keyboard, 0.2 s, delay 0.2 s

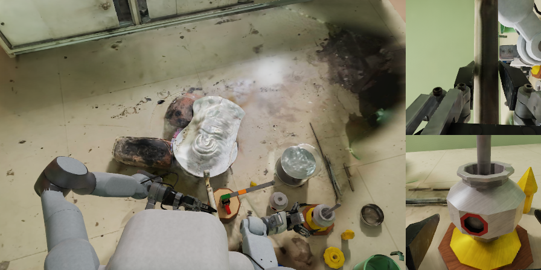R 496 1386 317, 95 22 20, 21 0 -98, 101. L 58 1196 291, 95 0 -32, 0 100 0, 26. Camera 1476, 1 89 45, 100 -2 0

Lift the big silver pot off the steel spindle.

R> d11 f3 w3 L> x26
